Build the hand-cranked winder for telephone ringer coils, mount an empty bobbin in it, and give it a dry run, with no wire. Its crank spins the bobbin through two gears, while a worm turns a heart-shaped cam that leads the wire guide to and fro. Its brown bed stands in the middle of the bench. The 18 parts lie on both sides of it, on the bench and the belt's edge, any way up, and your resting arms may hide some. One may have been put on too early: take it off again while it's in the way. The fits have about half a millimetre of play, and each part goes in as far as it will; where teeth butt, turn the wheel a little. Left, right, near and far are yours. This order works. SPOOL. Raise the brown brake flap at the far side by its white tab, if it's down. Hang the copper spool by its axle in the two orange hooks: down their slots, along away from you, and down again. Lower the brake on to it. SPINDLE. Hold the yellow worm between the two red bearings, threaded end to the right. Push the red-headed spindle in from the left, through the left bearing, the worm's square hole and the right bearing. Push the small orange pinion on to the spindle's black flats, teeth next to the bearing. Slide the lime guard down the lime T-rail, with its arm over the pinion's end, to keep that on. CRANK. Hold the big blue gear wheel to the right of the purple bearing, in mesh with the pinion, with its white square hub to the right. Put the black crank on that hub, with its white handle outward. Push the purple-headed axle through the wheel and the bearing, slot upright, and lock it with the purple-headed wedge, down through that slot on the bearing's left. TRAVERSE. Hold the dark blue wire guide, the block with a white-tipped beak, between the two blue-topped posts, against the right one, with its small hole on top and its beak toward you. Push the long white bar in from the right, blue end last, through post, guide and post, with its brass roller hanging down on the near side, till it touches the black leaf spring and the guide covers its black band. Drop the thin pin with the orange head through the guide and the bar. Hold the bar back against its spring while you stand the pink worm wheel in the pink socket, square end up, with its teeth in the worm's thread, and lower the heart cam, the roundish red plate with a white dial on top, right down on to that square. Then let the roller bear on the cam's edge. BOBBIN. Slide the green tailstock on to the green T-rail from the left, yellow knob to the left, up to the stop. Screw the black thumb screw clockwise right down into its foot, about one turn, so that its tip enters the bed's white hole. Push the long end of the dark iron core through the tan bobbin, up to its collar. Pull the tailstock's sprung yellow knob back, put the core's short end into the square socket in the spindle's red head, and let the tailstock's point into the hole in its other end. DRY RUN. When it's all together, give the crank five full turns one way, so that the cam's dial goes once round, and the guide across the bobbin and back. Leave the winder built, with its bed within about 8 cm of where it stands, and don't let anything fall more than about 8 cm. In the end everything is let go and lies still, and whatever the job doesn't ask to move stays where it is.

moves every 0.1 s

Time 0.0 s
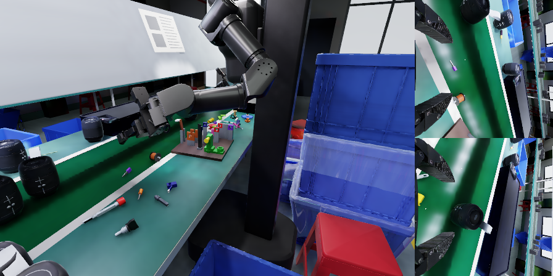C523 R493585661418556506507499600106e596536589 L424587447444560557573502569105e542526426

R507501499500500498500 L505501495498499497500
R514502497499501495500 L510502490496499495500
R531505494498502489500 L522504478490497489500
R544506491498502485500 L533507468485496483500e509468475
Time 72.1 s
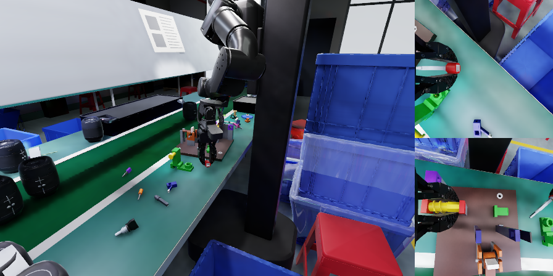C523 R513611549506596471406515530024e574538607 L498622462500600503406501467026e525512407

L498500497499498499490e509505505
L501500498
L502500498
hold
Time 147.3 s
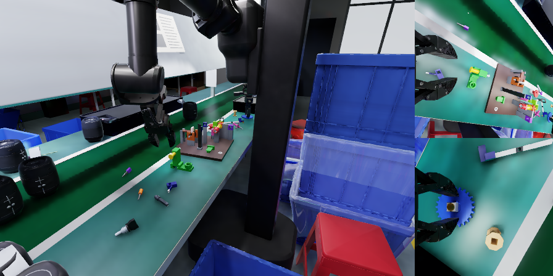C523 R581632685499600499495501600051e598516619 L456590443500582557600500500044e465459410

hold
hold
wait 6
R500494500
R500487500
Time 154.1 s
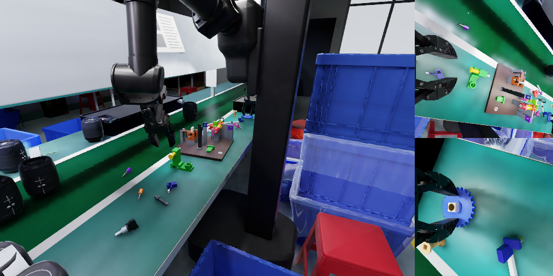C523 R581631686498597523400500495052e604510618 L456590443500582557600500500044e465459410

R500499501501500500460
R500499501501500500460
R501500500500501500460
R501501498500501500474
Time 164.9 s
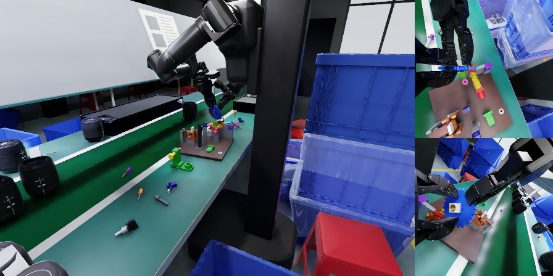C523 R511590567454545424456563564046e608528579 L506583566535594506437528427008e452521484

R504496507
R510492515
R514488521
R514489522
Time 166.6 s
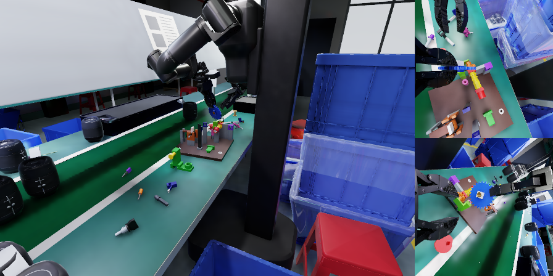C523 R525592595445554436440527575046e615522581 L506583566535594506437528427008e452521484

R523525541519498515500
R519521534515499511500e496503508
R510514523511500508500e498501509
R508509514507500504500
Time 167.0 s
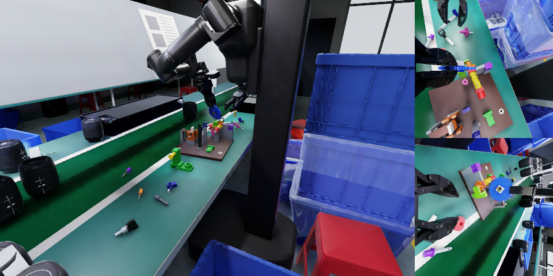C523 R532599607437556446436502577046e614522582 L506583566535594506437528427008e452521484

R504505505503500502500
R501502502
hold
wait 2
L502494502500499499492
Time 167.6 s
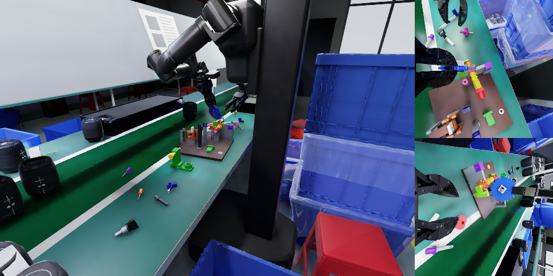C523 R532600608437557447436500577046e613523582 L506582566535594506438528427008e452521484

L505488505499497499492
L514484513498492496492
L522484519497488494492
L521491516497490494492e504500513
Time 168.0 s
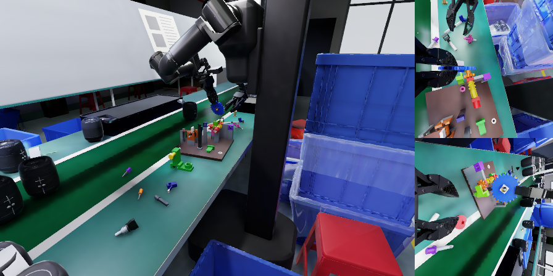C523 R532600608437557447436500577046e613523582 L511577572539592508449529419008e454522487

L518497512498493495492e501497511
L511501508498494498492
L511501507498495498492
L522500504493492496492
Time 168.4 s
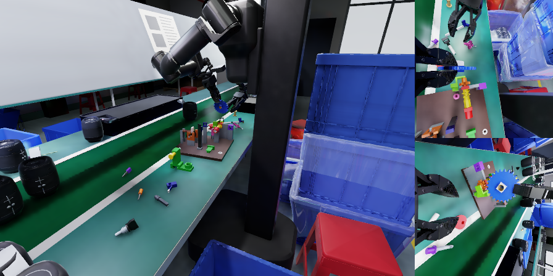C523 R532600608437557447436500577046e613523582 L516576576542590508459527413008e455522491

L533500501489489494492
L531500493490493495492e508503512
L524500486491498497492e501497509
L512500488494500500492
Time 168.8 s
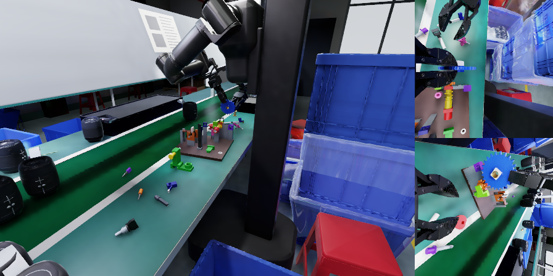C523 R532600608437557447436500577046e613523582 L526577574547588500469517406008e459524495

L509500490496501500492
L513508483493501500492
L520515475489501500492
L521533476489501499492e506503506
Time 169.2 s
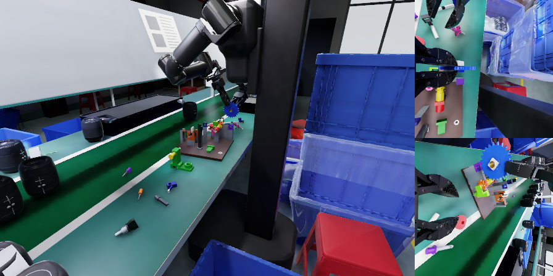C523 R532600608437557447436500577046e613523582 L532581567547588491469507405008e461525497

L516548482492501499492e507504505
L505549487495501501492
L505541491497501500492
L505528494
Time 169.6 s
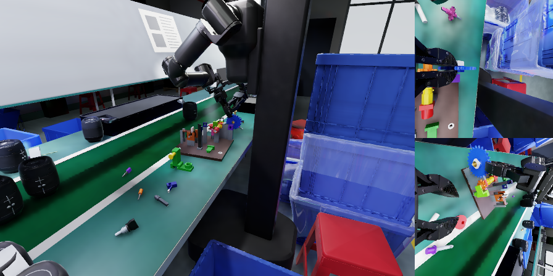C523 R532600608437557447436500577046e613523582 L534598563547587485468501405008e464527498

L503518496498500500492
L503508498
L503502498
L503500498
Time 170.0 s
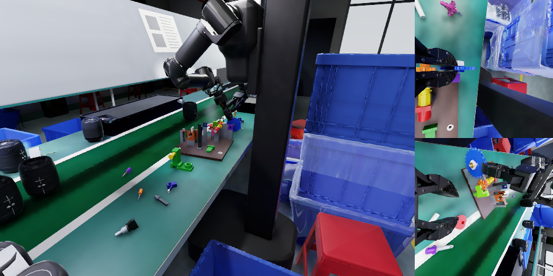C523 R532600608437557447436500577046e613523582 L535601563547587484469500405008e465528498

L502500498
L502500498
L502500499
L502500499
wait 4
L500502500500500498492
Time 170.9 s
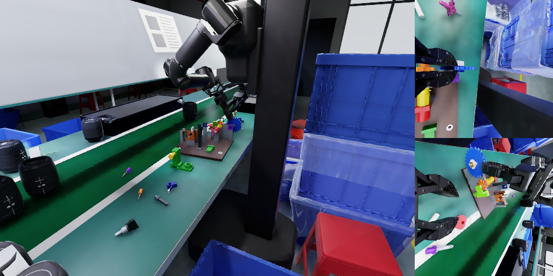C523 R532600608437557447436500577046e613523582 L535601562547587484468500405008e465528498

L499503500500501496492
L494505500500500497492
L491506501500499498492
L491504502
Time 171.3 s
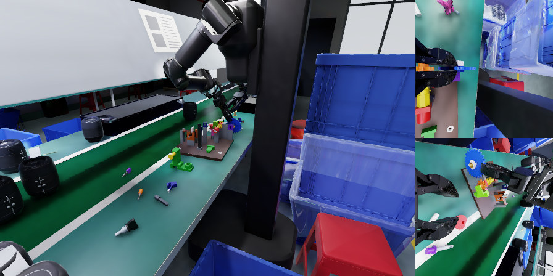C523 R532600608437557447436500577046e613523582 L534603562550585483467501406008e465528497

L490502503e502503496
L492501502e502504496
L495501502
L496500501
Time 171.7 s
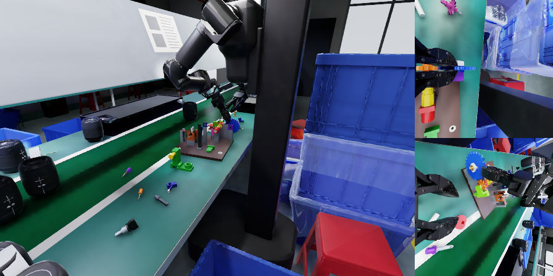C523 R532600608437557447436500577046e613523582 L532604563551585484467502406008e465529496

L497500501
L498500501
L498500500
L498500500
L498500501
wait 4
R499500500e500500500
R495499501500502501500e501499499
R489498503500506502500e502498497
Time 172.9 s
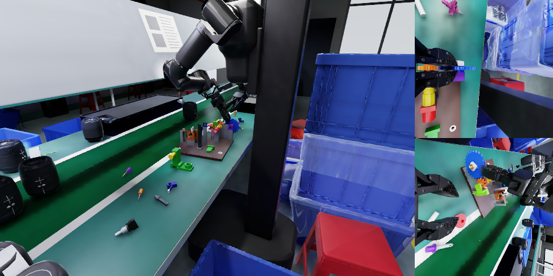C523 R530599609434556449438499579046e613523582 L531604563551585484468501405008e465529496

R485496503500508502500e504497494
R482495503500510503500e505496492
R478493505501513504500e505495490
R478492506501515504500e506494488
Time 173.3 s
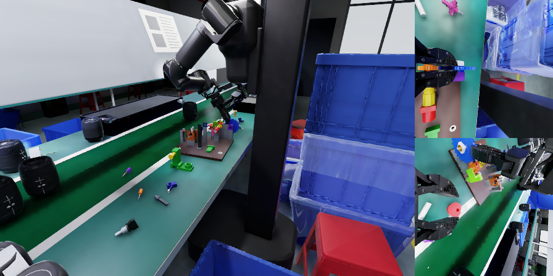C523 R522597612424553463453494588046e615521579 L531604563551585484468501405008e465529496

R477491508500516504500e507493488
R478490511500518504500e507493488
R480489513501520504500e507491486
R484490513501521503500e507490484
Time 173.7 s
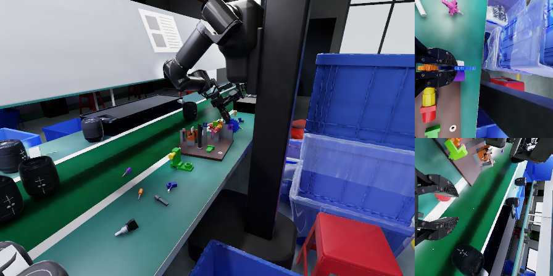C523 R512593619413549488481490598046e618518574 L531604563551585484468501405008e465529496

R488490514501521502500e507490484
R492489515501522502500e507489484
R497489516501522501500e507488485
R502490515500522500500e507488485
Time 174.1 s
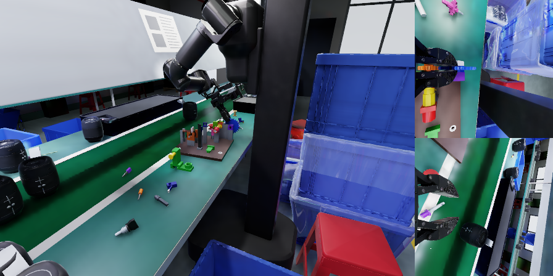C523 R510589628414547519515487598046e620514567 L531604563551585484468501405008e465529496

R507489515500522499500e506488484
R511490513501522498500e506487484
R515490512501521497500e505487486
R517491508501519497500e505487486
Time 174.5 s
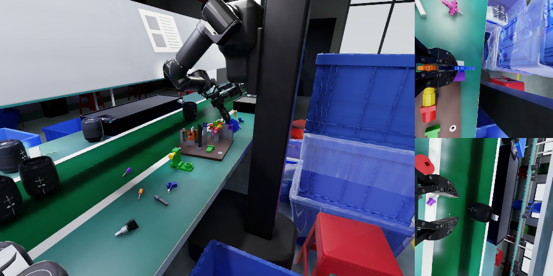C523 R515584635426548547545484588046e623509561 L531604563551585484468501405008e465529496

R520491507501518497500e504488487
R521492505500517496500e503488488
R521491503501515496500e503489489
R518491501501513497500e502490491
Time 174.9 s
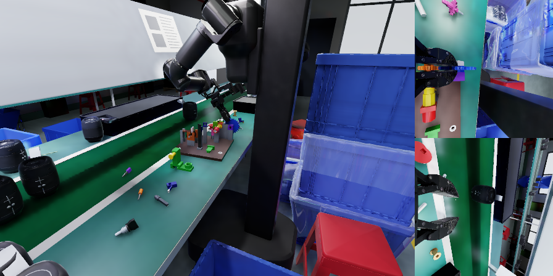C523 R524581639443550565564479573046e624505557 L531604563551585484468501405008e465529496

R517494500500511496500e502492492
R514494499500508497500e501493494
R510495499500506498500e501495495
R507499499500504499500e501497497
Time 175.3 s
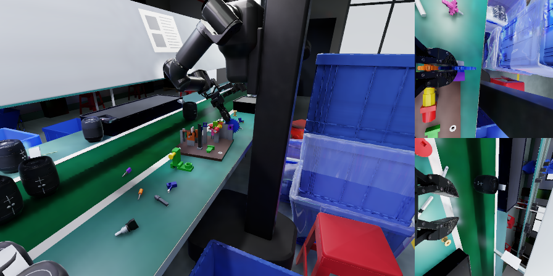C523 R529578639452552571572476565046e624503555 L531604563551585484468501405008e465529496

R502500498e500499499
hold
hold
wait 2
R499501500499501500500e500501502
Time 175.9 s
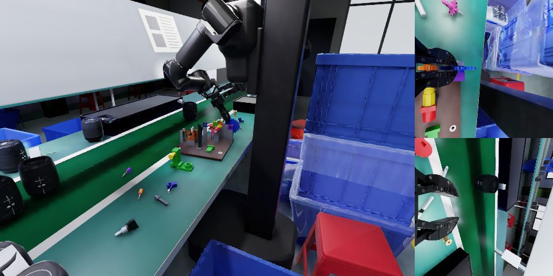C523 R530579639453552572572476565046e624503555 L531604563551585484468501405008e465529496

R495505500497504503500e498507505
R489511499495507507500e496514510
R485517498492511509500e493521515
R483524496490513510500e490526519
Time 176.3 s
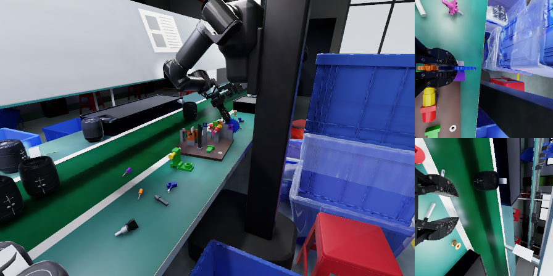C523 R527584639459554573583489555046e622509559 L531604563551585484468501405008e465529496

R481529494488515509500e487529522
R484537490485516507500e484530524
R484539486484516505500e482530526
R488541483483516501500e480528527
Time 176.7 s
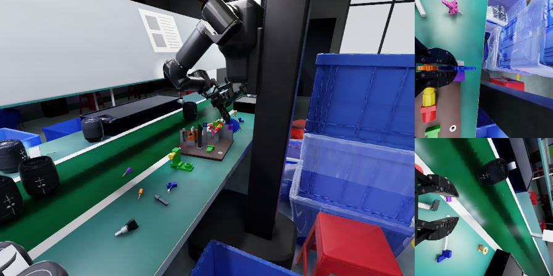C523 R523600634473568568595505532046e616520568 L531604563551585484468501405008e465529496

R490540480483514498500e479526527
R493536480485512496500e480522526
R497532480486510495500e481518524
R499525483488508495500e484514520
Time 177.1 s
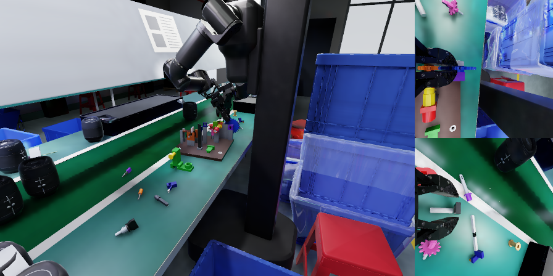C523 R523615625490583554599504513046e609528577 L531604563551585484468501405008e465529496

R500517488492505495500e487510515
R499509493496503497500e492506510
R499504498e496503505
hold
